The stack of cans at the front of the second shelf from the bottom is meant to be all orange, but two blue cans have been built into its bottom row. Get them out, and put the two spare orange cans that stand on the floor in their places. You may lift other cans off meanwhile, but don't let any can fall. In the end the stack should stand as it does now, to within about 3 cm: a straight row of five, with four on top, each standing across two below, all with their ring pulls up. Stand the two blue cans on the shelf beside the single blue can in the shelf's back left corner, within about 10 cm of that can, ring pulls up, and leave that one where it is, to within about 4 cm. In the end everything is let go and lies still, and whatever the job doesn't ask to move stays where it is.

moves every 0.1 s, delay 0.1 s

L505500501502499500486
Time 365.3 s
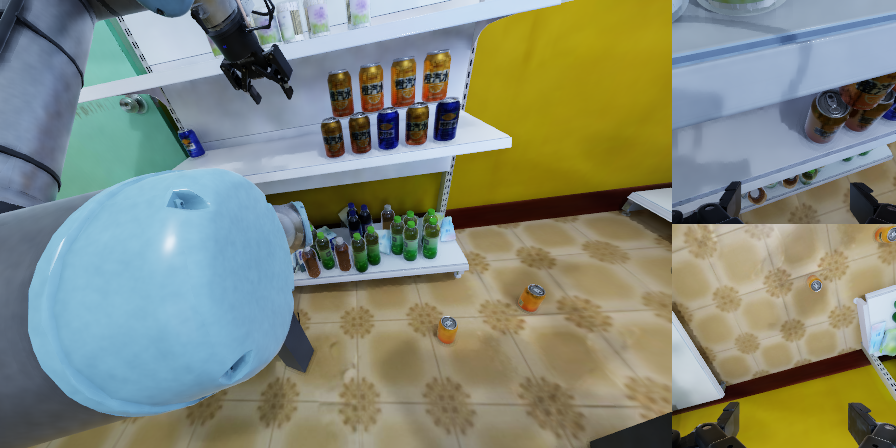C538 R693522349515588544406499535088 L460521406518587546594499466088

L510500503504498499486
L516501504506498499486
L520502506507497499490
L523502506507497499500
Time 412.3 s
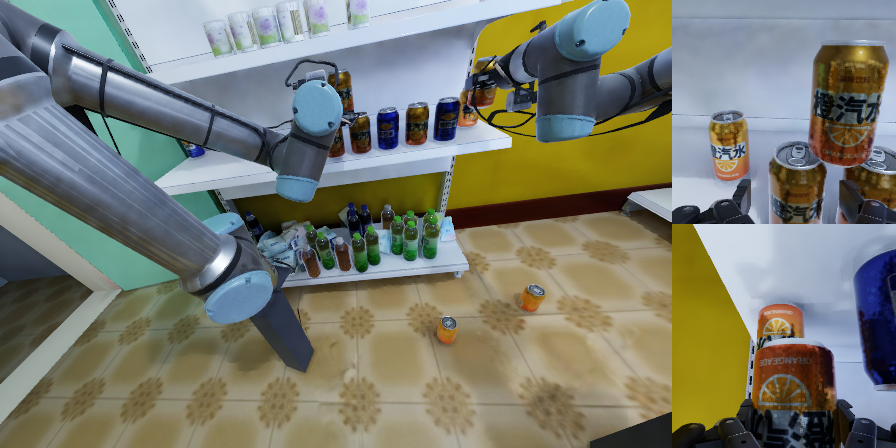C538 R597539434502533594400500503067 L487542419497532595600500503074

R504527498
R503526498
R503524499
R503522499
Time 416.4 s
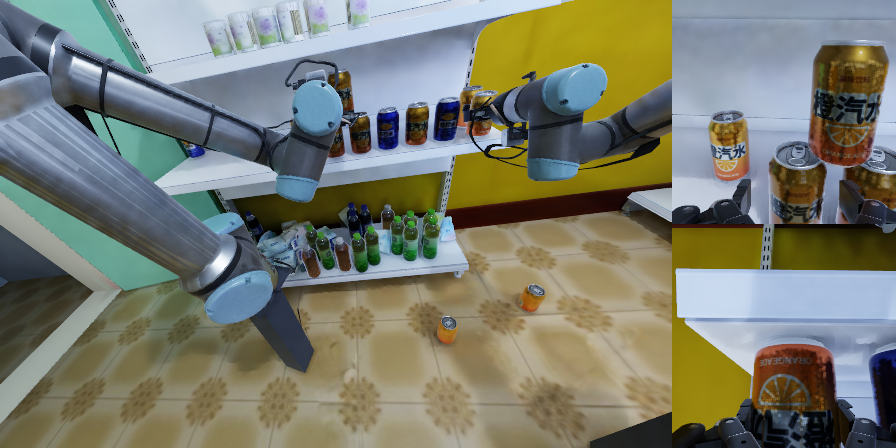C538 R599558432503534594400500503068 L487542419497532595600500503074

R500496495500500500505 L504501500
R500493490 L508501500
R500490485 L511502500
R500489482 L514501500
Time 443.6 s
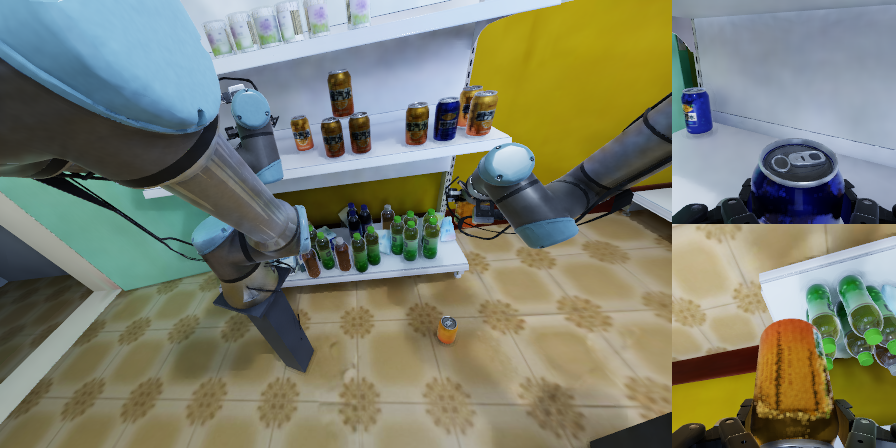C538 R585609397522571567405501530067 L420543446460532586591500542067

R483479503 L481502510
R483478503500497500490 L481502511
R483478503 L481502511500502500490
R483478503 L480502511
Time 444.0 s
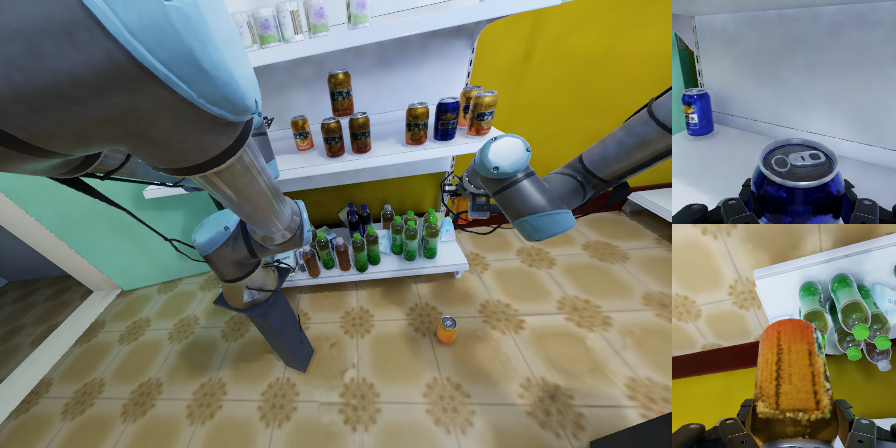C538 R581604397520571568404501528067 L415543448461533586591500542067

R482478503501497501490 L480502511
R482478503 L480502511500502500490
R483478502 L481502511
R482479502501497500490 L481502511500502500490
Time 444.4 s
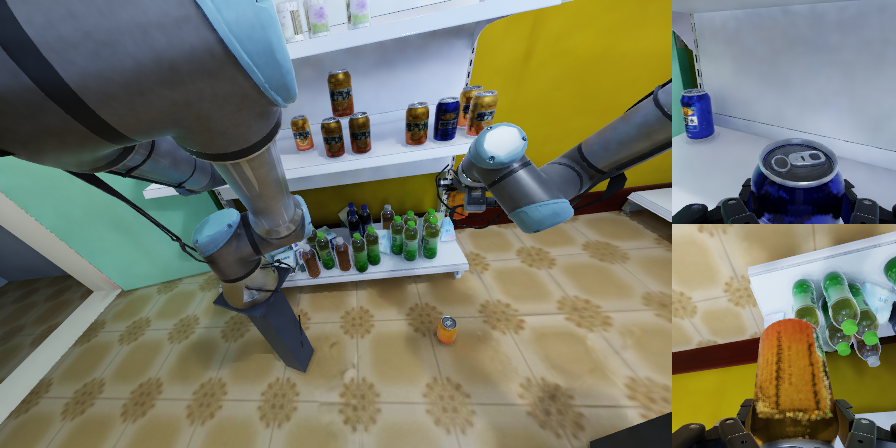C538 R577600398519571568404501526067 L411544451462533586592500540067

R483479502 L481502510
R483479503500497500490 L481502511500502500490
R483478503 L480502510
R483478503 L480502511500502500490
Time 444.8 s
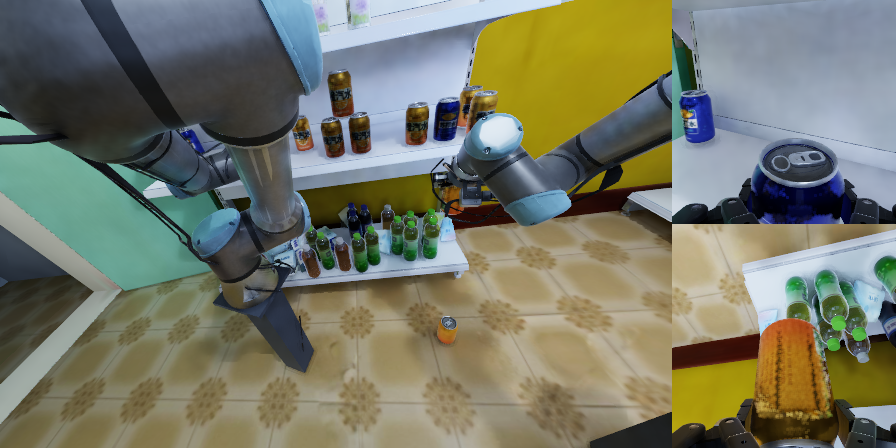C538 R573595399518571568403500524067 L406544454463533587592500539067

R482478503500497500490 L480502511
R482478502 L480502511500502500490
R483478502501497500490 L480501511
R483478502501497500490 L480500511500502500490
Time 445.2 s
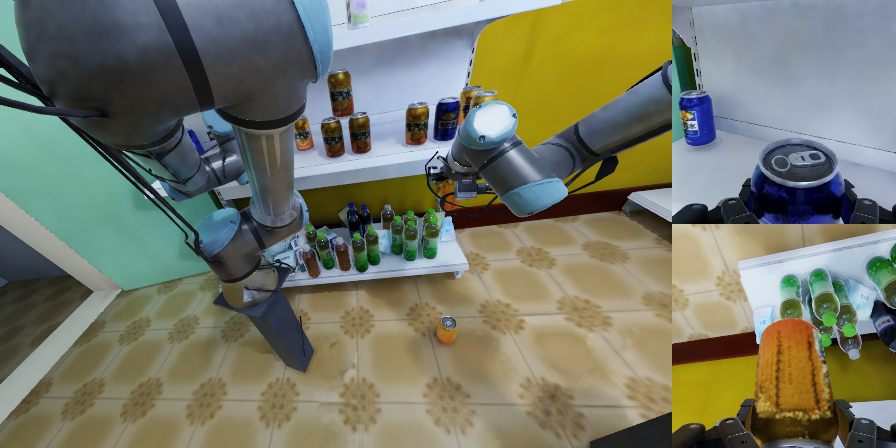C538 R569591399516571568403501523067 L401545456464533587593500538067

R483478502501497501490 L480500510
R483478503 L480500510500502500490
R483478503500497501490 L480500510
R482479503 L480500510501502500490
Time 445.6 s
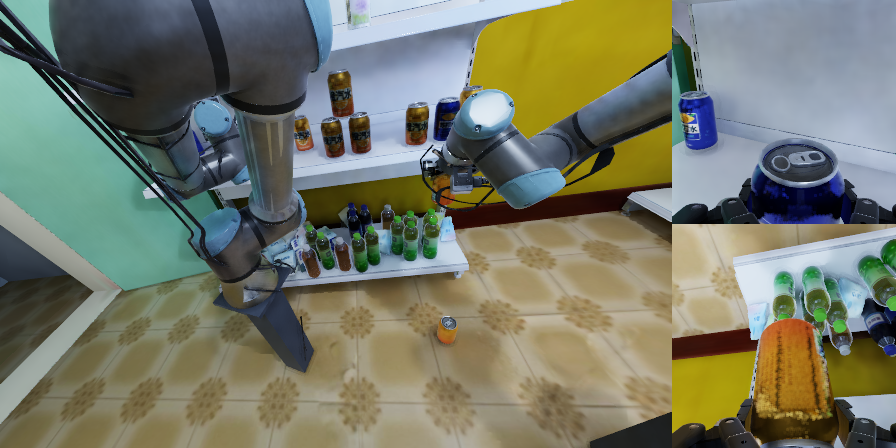C538 R565586400515571569402500520067 L396546459466533588593500536067

R482479503500497500490 L480500511
R482478502 L480499511501502500490
R483478502 L480499511
R483478502501497500490 L480499510500502500490
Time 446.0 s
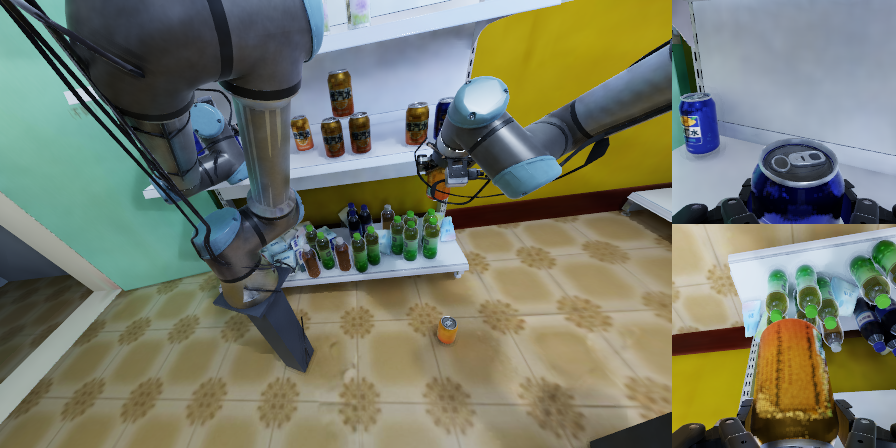C538 R561582400513571569402500518067 L392546461467533589594500535067

R483478502 L479499510
R483478502 L479499510500502500490
R483478502501497500490 L479499510
R483478503 L479499510500502500490
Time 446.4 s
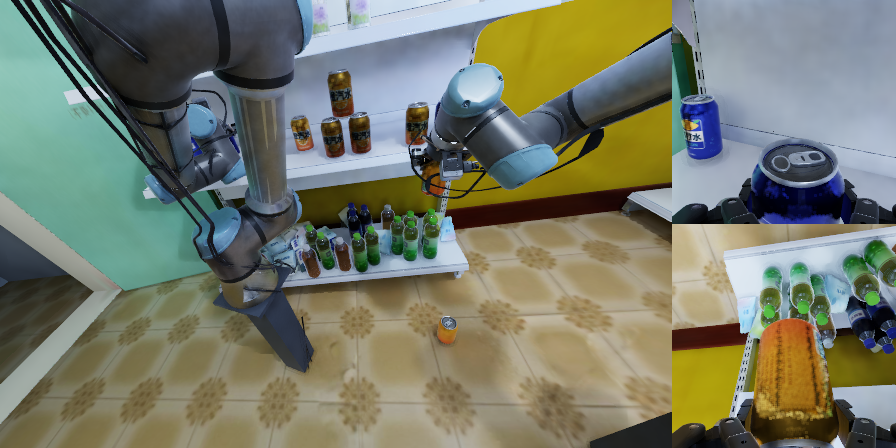C538 R557577401512571569401501516067 L387546463468533589594500534067

R483478503501497500490 L479499509
R483478503 L479499509500502500490
R483478502500497500490 L479499509
R483478502 L479499509
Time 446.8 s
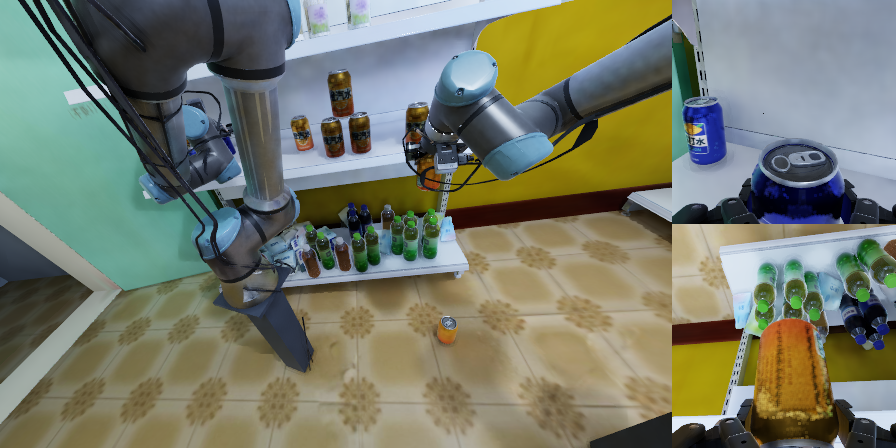C538 R554573402511571570401501514067 L382546466470533589595500532067

R483478502500497501490 L479499510500502500490
R483478502 L479499510
R482478502501497501490 L479498510
R482478502 L479498509501502500490
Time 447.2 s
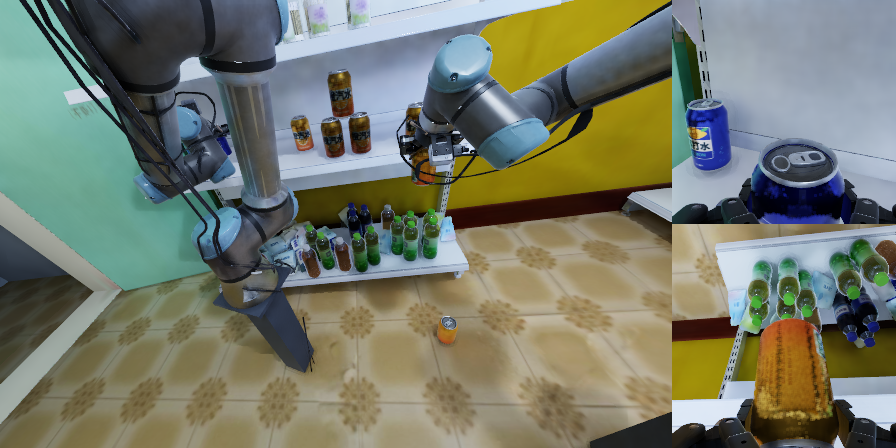C538 R550568402509571570401501512067 L377546468471533590595500531067

R482478502501497500490 L479498509
R483478502 L479498509
R483478502500497500490 L479498509500502500490
R483478502 L479498509
